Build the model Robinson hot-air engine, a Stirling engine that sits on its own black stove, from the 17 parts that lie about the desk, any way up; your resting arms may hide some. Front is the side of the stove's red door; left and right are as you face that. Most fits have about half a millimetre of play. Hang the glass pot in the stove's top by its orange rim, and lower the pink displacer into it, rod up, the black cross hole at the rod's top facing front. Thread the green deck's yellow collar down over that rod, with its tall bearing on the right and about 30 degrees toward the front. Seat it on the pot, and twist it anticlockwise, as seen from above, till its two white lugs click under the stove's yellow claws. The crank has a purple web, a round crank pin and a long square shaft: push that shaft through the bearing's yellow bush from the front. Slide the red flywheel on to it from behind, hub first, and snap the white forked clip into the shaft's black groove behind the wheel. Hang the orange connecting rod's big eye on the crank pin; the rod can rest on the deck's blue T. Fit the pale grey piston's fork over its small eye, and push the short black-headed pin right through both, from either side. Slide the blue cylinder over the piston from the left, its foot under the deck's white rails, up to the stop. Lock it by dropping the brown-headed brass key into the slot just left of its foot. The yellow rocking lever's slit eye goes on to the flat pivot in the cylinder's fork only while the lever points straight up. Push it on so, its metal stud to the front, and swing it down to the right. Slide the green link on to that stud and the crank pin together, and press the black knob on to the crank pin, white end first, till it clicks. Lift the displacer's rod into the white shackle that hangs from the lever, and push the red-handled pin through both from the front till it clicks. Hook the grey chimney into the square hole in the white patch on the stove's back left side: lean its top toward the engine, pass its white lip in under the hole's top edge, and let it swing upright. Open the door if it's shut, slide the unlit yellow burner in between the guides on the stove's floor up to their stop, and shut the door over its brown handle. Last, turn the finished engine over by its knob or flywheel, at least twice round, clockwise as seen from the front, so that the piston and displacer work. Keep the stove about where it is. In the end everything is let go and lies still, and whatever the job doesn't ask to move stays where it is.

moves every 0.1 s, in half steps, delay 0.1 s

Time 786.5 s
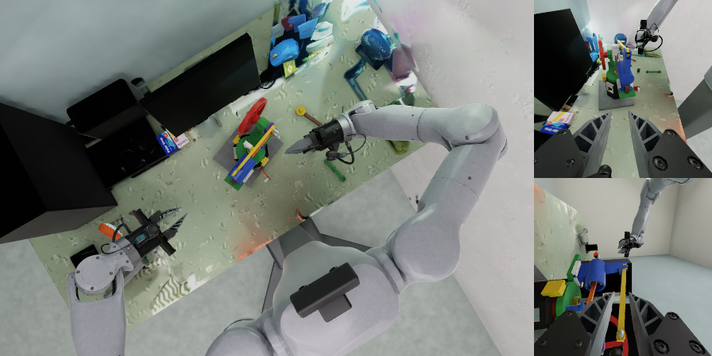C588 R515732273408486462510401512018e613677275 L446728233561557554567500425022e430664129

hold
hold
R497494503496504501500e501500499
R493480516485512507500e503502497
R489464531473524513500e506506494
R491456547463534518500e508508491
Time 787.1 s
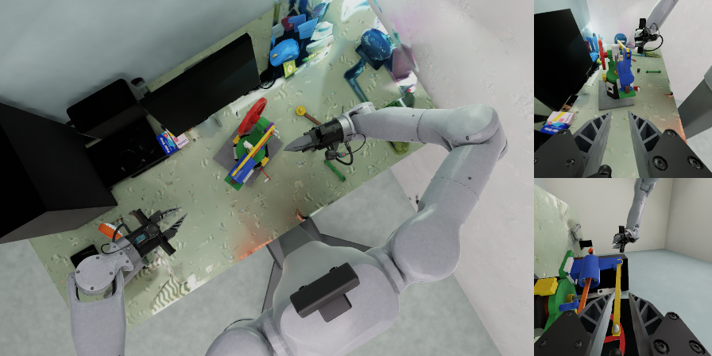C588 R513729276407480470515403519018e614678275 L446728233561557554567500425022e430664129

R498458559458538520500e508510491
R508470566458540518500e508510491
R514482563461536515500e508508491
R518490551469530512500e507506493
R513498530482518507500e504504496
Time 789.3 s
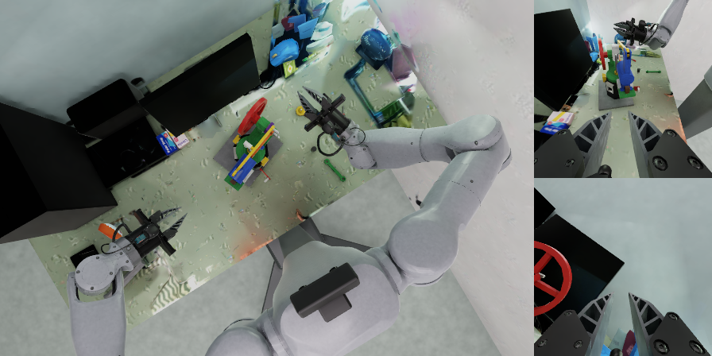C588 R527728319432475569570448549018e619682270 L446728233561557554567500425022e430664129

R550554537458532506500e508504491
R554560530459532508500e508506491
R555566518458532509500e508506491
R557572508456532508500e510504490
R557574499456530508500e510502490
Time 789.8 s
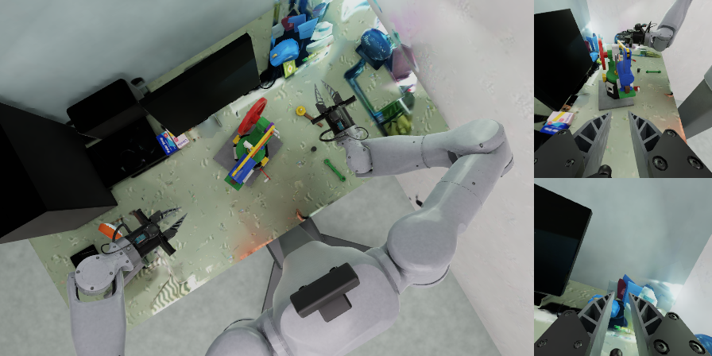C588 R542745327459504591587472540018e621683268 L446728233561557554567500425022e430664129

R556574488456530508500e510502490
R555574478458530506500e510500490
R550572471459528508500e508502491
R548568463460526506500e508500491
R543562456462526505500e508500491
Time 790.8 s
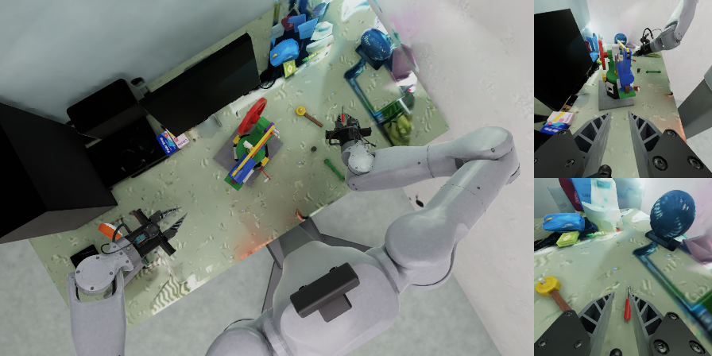C588 R565777310498562579600497505018e624684264 L446728233561557554567500425022e430664129

R512524467483512503500e503502497
R508516474487508502500e503500497
R503506486493504502500e501498499
R501504493e500498500
hold
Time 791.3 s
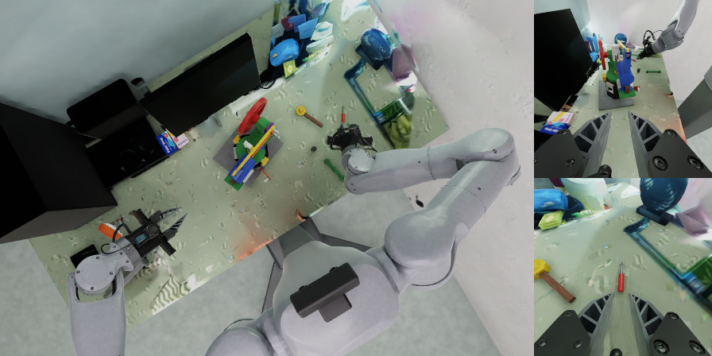C588 R568781304503571571600499497018e625684264 L446728233561557554567500425022e430664129

R497498503
R497498503
hold
R497504509501500501509
R497508514501500501509
R499512516500500500505
R499510516
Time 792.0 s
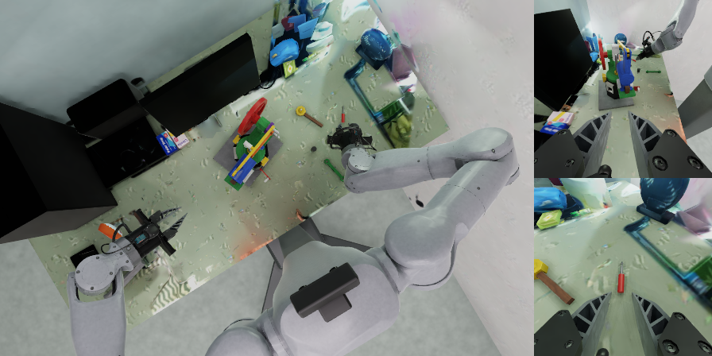C588 R568783305503571570600499497026e624684264 L446728233561557554567500425022e430664129

R497508514
R499506513
R497506511
R499506513
R497506511
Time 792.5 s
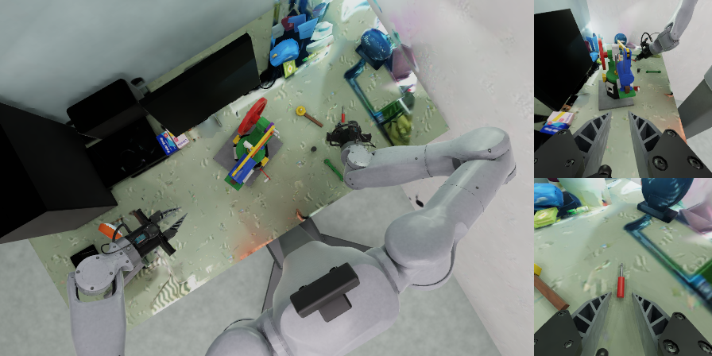C588 R568785307503571570600499497026e624685264 L446728233561557554567500425022e430664129

R499504510
R497504509
R499504510
R499506510
R499506510
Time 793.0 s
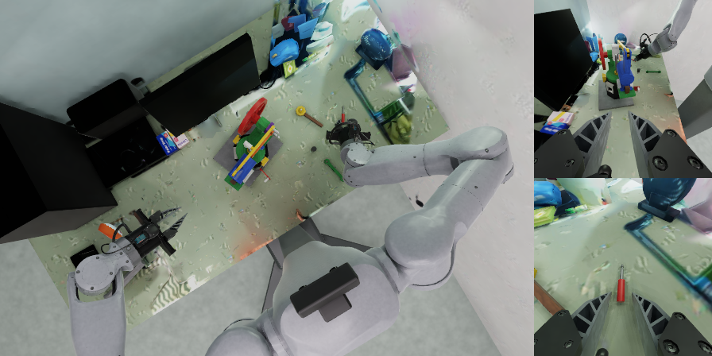C588 R568786309503571570600499497026e623686265 L446728233561557554567500425022e430664129

R497504509
R497504509
R499506510
R499506510
R499502507
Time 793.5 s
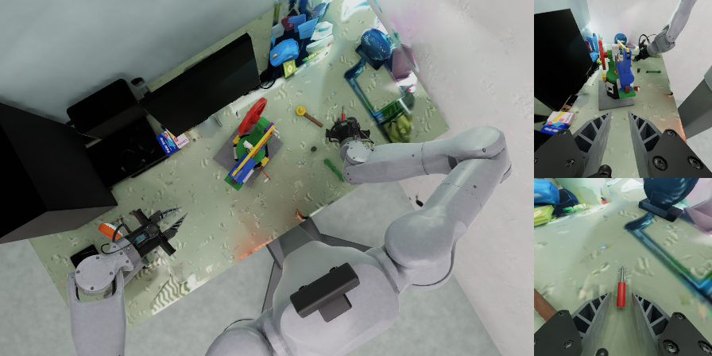C588 R568787311503571571600499497026e622687265 L446728233561557554567500425022e430664129

hold
hold
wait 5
R500502500500500500474
R500502500500500500474
R503502500500502500487
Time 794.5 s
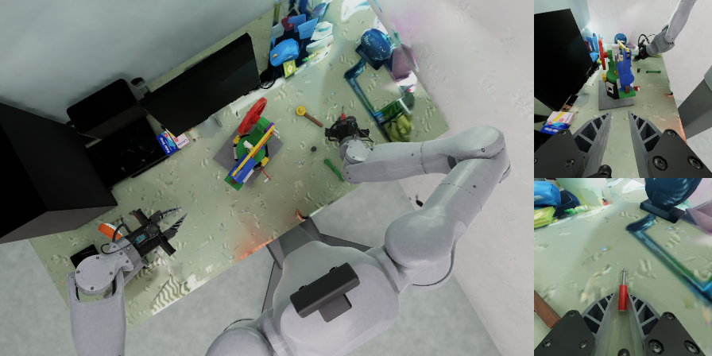C588 R567787311502571571600500497009e622687265 L446728233561557554567500425022e430664129

R504502499500502500492
R504502499500500500492
R504502499500500500492
R504502499
R504502499
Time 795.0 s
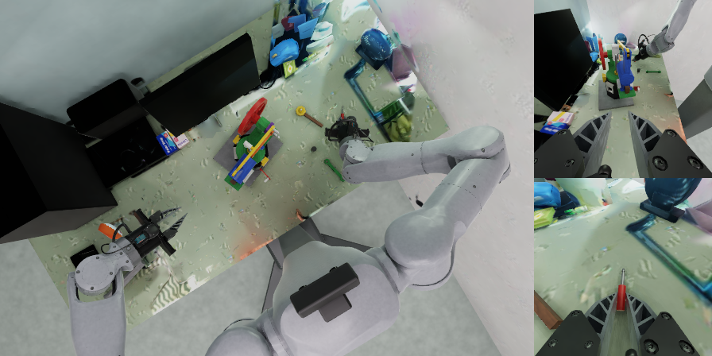C588 R567788311502570571600501497009e623686265 L446728233561557554567500425022e430664129

R504502499
R504502499
R504502499
R504502499
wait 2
R501484499e507490498
R501450499e520470494
R493434502e522464491
R492454509e513480496
R492480509
R492490506
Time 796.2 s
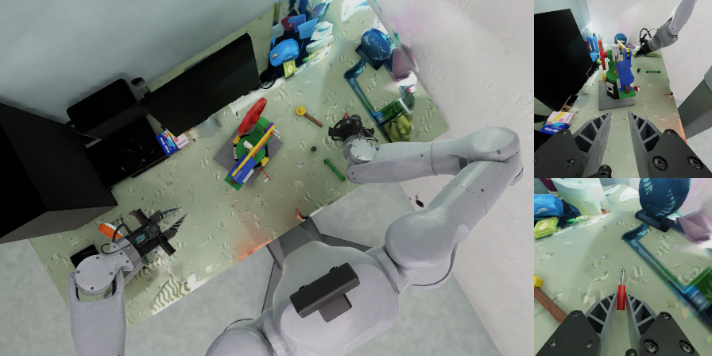C588 R569780311503571570600499496009e625682264 L446728233561557554567500425022e430664129

R490492504
R490492504
R490492504
R490492504
R492494503
R494496503
R496498501
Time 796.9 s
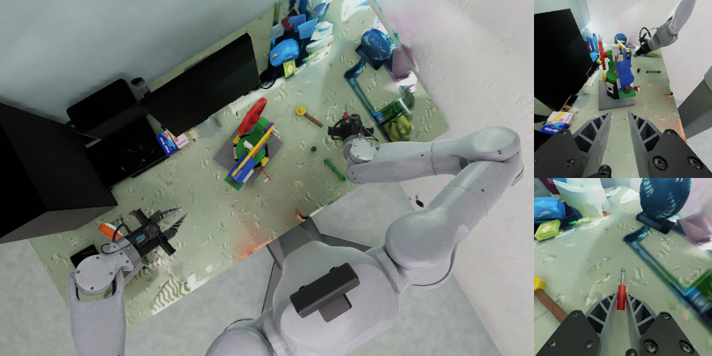C588 R568779311503571571600500497009e626681264 L446728233561557554567500425022e430664129

R496498501
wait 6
R487498496497496503492e501498499
R454486481493486513492e508492494
R412468459488472524492e518482487
R383450434484462534492e525476480
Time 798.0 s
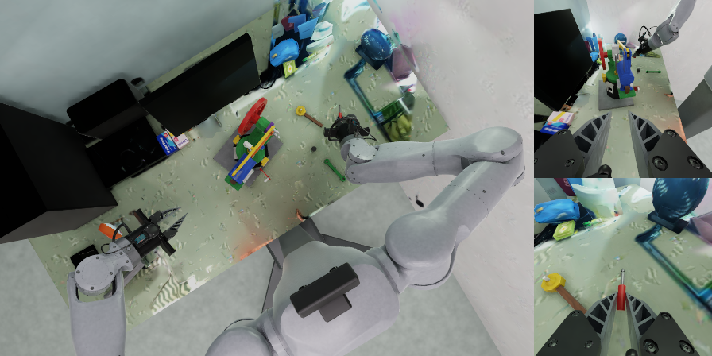C588 R557776307488574567599510508009e627679262 L446728233561557554567500425022e430664129

R367426413482454541492e529468476
R365408392481450543492e528464474
R378396382482450541492e527462476
R401396381484454537492e522464477
R431412399486464528492e517470483
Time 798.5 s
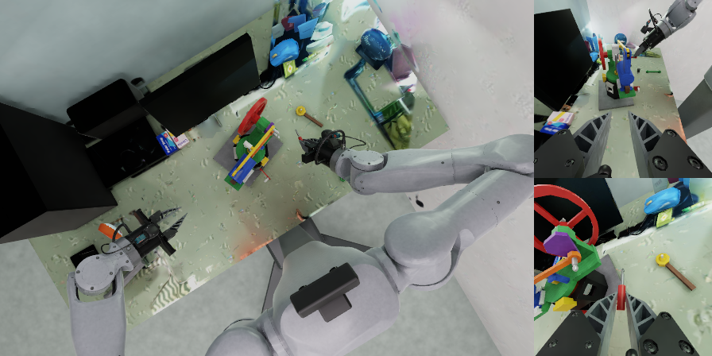C588 R523752280436567537576549544009e633672258 L446728233561557554567500425022e430664129

R462446436493478516492e510482490
R488480475497492506492e504494496
R499496496
hold
hold
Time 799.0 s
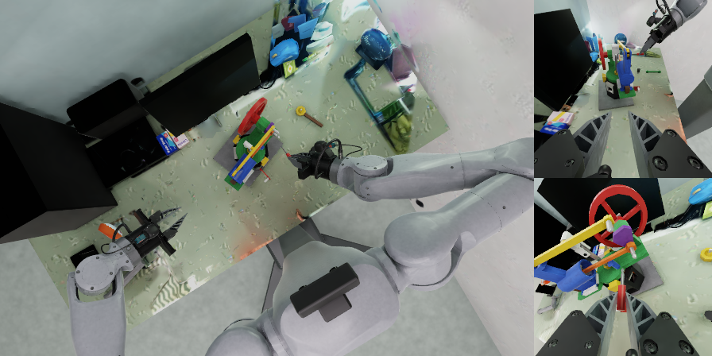C588 R518745272428563528567555549009e634670257 L446728233561557554567500425022e430664129

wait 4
R476496499497492506492e493512510
R422484491490476521492e472536532
R381466488484464534492e454550550
R398462490488468530493e454540547
R449476501497484514493e476516524
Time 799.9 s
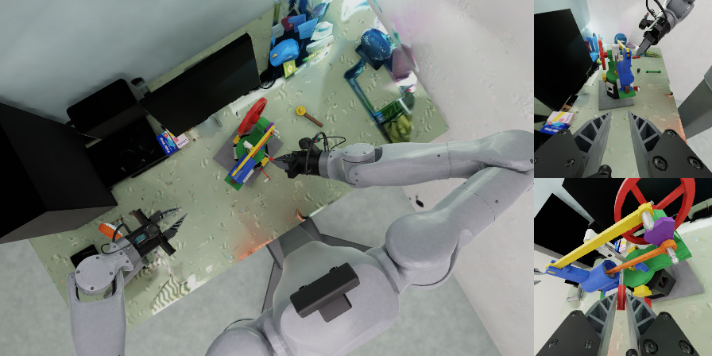C588 R501741268414551506546571554009e629675261 L446728233561557554567500425022e430664129

R487492502
hold
hold
hold
R497500503
R494500506503498500493
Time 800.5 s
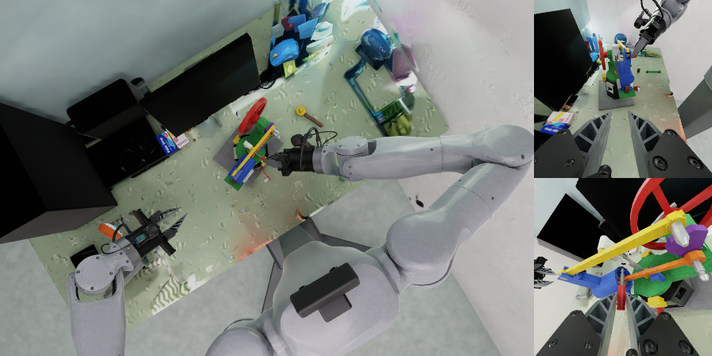C588 R499740269413550504544571555009e627677264 L446728233561557554567500425022e430664129

R493500507
R496500504504498501493
R496500504
R494500506
R493500504
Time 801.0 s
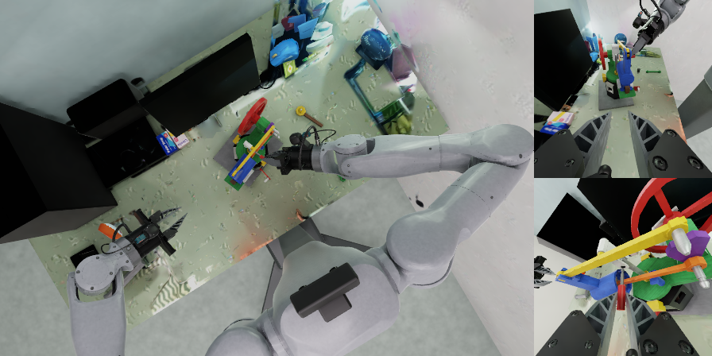C588 R498740270413550504543570557009e626677264 L446728233561557554567500425022e430664129

R493498504
R493498507
R494500506
R496498504
R499496501
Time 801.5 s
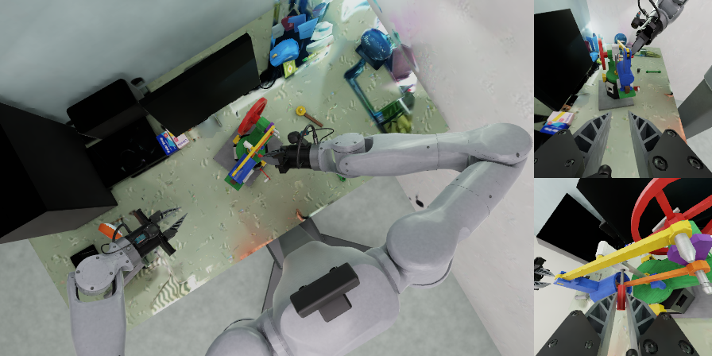C588 R497740271413549504543570557009e625678265 L446728233561557554567500425022e430664129

R499496501
R499494501
R499494501
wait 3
R499498499
hold
R499498501
R496498504
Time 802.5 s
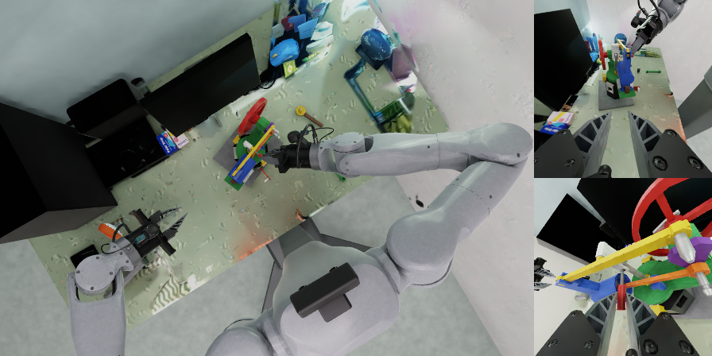C588 R497739271413550504543570557009e625678265 L446728233561557554567500425022e430664129

R494500503
R494500506
R493500507
R494500506
hold
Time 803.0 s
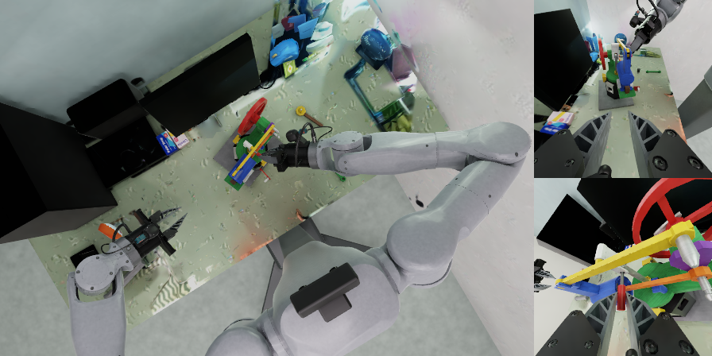C588 R496739272413549504543570557009e625678266 L446728233561557554567500425022e430664129

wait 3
R499498501
R499494501
R499492501
R499490501
R499492501500496500492
